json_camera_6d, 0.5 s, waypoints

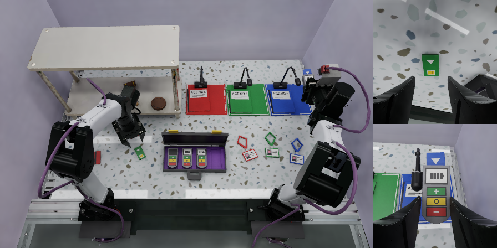R 471 -140 945, 8 -73 68, 99 -2 -13, 40. L -205 72 1007, -1 45 89, 88 -43 22, 50. Camera 964, -2 -49 -87
{"right": {"position": [0.471, -0.140, 0.945], "rotation": [-0.107, -0.681, -0.725, 0.991, -0.018, -0.129], "gripper": 0.040}, "left": {"position": [-0.205, 0.072, 1.007], "rotation": [-0.480, -0.786, 0.388, 0.877, -0.427, 0.220], "gripper": 0.050}}

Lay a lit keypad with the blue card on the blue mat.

{"right": {"position": [0.526, -0.138, 1.005], "rotation": [-0.093, -0.752, -0.652, 0.992, -0.013, -0.126], "gripper": 0.000}, "left": {"position": [-0.205, 0.072, 1.007], "rotation": [-0.480, -0.786, 0.389, 0.877, -0.427, 0.220], "gripper": 0.050}}
